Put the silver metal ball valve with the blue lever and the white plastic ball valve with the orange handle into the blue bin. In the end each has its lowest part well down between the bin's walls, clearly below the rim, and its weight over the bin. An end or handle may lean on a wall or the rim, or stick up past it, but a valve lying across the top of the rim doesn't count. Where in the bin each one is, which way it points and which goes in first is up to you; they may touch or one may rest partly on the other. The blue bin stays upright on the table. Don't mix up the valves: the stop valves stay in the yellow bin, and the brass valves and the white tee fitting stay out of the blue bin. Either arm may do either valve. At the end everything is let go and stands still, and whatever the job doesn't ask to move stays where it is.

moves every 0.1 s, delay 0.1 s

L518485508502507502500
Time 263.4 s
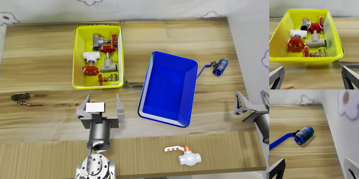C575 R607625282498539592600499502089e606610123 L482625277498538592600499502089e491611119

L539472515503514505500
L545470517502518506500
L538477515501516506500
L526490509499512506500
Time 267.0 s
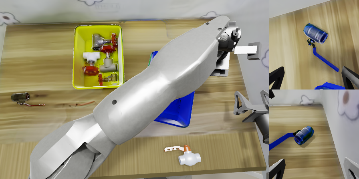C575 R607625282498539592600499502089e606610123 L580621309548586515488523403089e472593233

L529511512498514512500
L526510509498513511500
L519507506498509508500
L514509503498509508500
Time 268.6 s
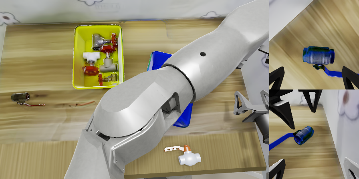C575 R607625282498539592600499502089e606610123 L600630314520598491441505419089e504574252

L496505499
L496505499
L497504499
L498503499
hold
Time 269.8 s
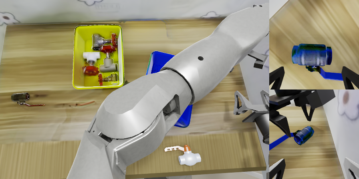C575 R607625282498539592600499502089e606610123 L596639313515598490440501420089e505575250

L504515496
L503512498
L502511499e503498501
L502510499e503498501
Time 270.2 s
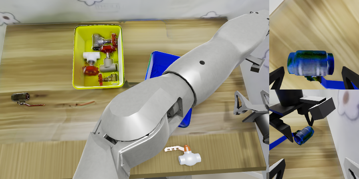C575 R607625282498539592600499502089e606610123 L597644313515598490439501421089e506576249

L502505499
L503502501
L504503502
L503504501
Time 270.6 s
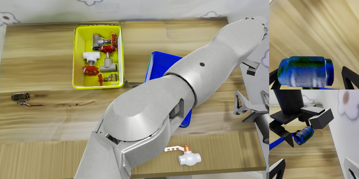C575 R607625282498539592600499502089e606610123 L597647312514598489439500421089e507577249

L503503500
L504503500501501499500
L504502500
L503501499
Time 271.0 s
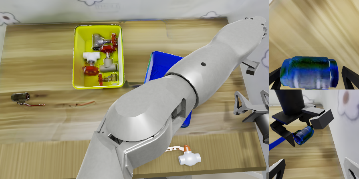C575 R607625282498539592600499502089e606610123 L597648313515598490438501421089e508577249

L502500499
hold
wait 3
L501500500500500499460
L501500500500500500460
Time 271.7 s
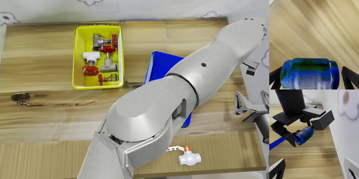C575 R607625282498539592600499502089e606610123 L598648312515598490438502421083e508577249

L500501499499500500460
L500499499499500500460
L500500500500500500460
L500500499500500500460
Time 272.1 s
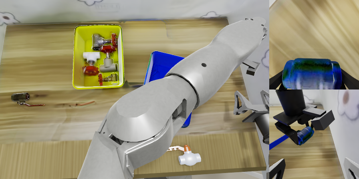C575 R607625282498539592600499502089e606610123 L598649313516598491438502422069e508577249

L502487499501501500490
L504475500502502499490
L504462498503502498490
L502452501503501497490
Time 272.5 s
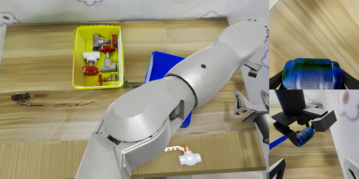C575 R607625282498539592600499502089e606610123 L599646310515598490436502423069e506577249

L491446498501497497490
L479446496500493497490
L467461494499491498490
L462476495499491499490
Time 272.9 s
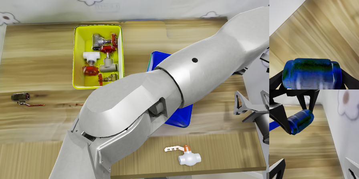C575 R607625282498539592600499502089e606610123 L596627306519598491440504420069e495574252

L462483494499491500490e455494503
L476488496499494500490e469491505
L475490497500495500490
L472489497501494500490
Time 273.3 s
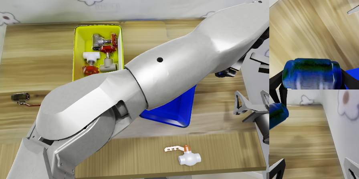C575 R607625282498539592600499502089e606610123 L583623302519598490449501414069e480574251

L465488493500494500490
L471494498499495501490
L471498498500496502490e471491500
L470497495502496502490e468489499
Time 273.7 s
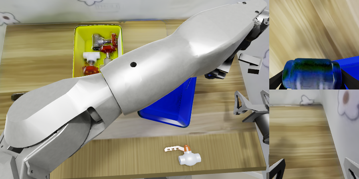C575 R607625282498539592600499502089e606610123 L572621300518598491455501411069e469573249

L465493493502497502490
L463495497502497502490
L466498500503498503490
L474499499503499503490
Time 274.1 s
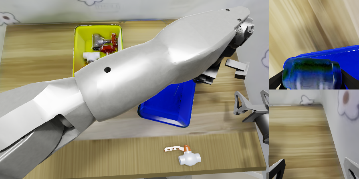C575 R607625282498539592600499502089e606610123 L561622296515599493458500409069e458571247

L481499498
L487496499e486488502
L488497501502500501490e488487503
L489494505503500502490
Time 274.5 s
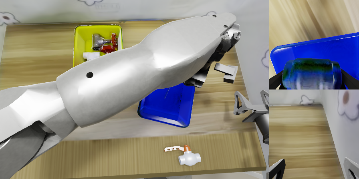C575 R607625282498539592600499502089e606610123 L554623293513599494457500410069e452569246

L490494506503499502490
L492494505503500501490
L492496503
L492497502502500501490
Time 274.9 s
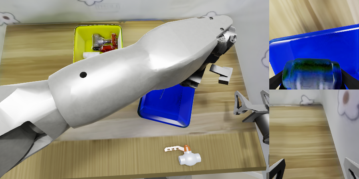C575 R607625282498539592600499502089e606610123 L551623294510599496457501410069e449567246

L494496503
L497495503
L499494504e497493503
L500494504e498493504
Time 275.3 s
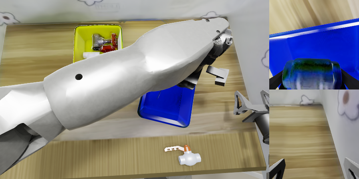C575 R607625282498539592600499502089e606610123 L548624293509600497457501410069e448567245

L500493505
L500493505
L500494504
L500496503
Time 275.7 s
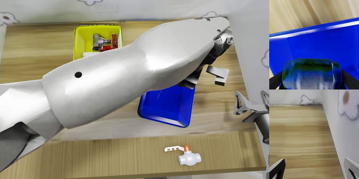C575 R607625282498539592600499502089e606610123 L548624294509600497457501410069e447565246

L500497502
L501498501
hold
hold
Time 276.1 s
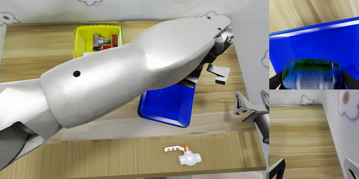C575 R607625282498539592600499502089e606610123 L548623294509600498457502410069e447565246

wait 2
L498515500500501500490
L495530499499502500490
L495531497
L496534495499503500490
L499532497501505498490
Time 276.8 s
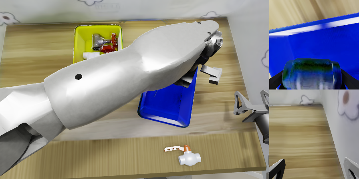C575 R607625282498539592600499502089e606610123 L547630296510600498456503410069e447568244

L501527500502505498490
L500522500501504499490
L501518500501504499490
L503515499501503499490
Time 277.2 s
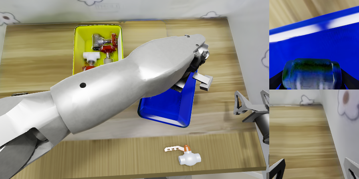C575 R607625282498539592600499502089e606610123 L546639296512599499451505413069e447572242

L502512498
L502510498
L502510499500502500490
L502511499
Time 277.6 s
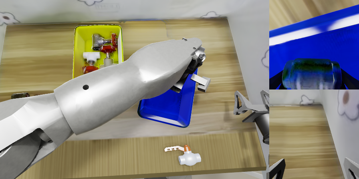C575 R607625282498539592600499502089e606610123 L547643296513599500450506414069e448573241

L501509498
L501509497500501500490
L502508498
L502507499501501499522
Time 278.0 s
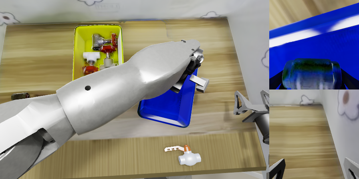C575 R607625282498539592600499502089e606610123 L547645296513599500449507414069e448574241

L501505498500501500522
L501504497500501500521
L500504497500501500505
L500504497
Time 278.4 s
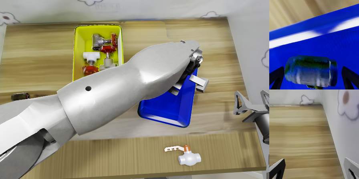C575 R607625282498539592600499502089e606610123 L547645297514599501449508414089e449574240

L500504497
L500503498
L500503498
L500502499
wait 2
L501487500501502500500
L501473501502505499500
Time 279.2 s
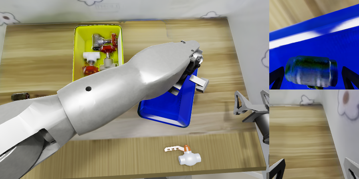C575 R607625282498539592600499502089e606610123 L548645297514599501448508415089e448574241

L501464491502509499500
L499461486502511500500
L497469476500511501500
L498478470499511501500
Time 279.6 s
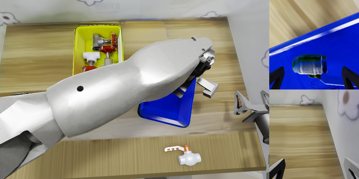C575 R607625282498539592600499502089e606610123 L550633291515599501438511422089e445570242

L499484465499511502500
L498492477499507502500
L498494477499506501500e495501496
L498494472499508501500e494501496
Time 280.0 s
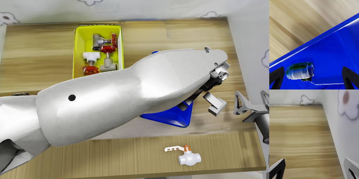C575 R607625282498539592600499502089e606610123 L550628279513599498428508431089e442567242

L499493463498510501500
L500496474498507501500
L499499474499507501500
L499499470499509501500
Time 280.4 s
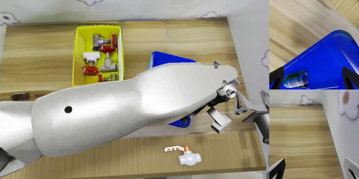C575 R607625282498539592600499502089e606610123 L551626269512599495421507439089e441567241

L500499461498511501500
L500499476498507501500
L500499477499507500500
L500502471499509501500
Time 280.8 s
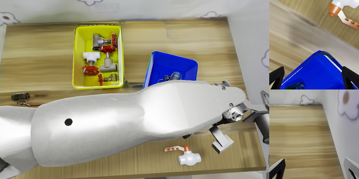C575 R607625282498539592600499502089e606610123 L552626257511599492414505449089e440567240

L502502461498511501500
L501502473498507501500
L502502476498507500500
L502503470498509500500
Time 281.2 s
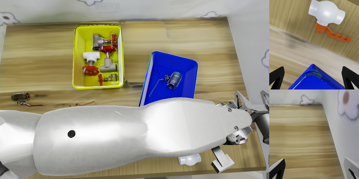C575 R607625282498539592600499502089e606610123 L553627246509599489409504459089e441569240

L502504465498510501500
L502504472497507501500
L502504478498506500500e504512494
L501505481499506500500e503512493
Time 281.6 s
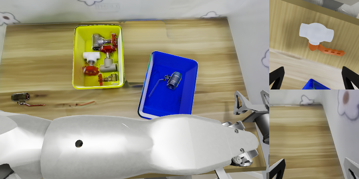C575 R607625282498539592600499502089e606610123 L554628235507599486405503470089e442571239

L500507479499506501500
L500506481498505501500
L501503486499505501500
L501502491499503500500
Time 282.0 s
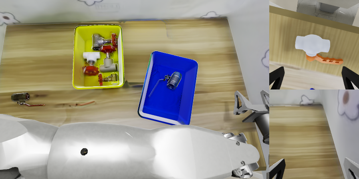C575 R607625282498539592600499502089e606610123 L555630229506599484403502476089e443574237

L500503493500504500500e501508495
L499505494501505501500e501508494
L498507491500506501500
L500505493500506500500
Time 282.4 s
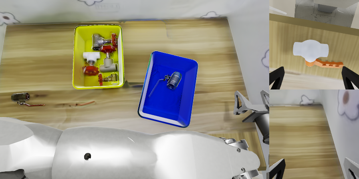C575 R607625282498539592600499502089e606610123 L555632226504599484402501482089e444576236

L499505495501505500500
L499503497501503501500
Le501504497
Le500504497
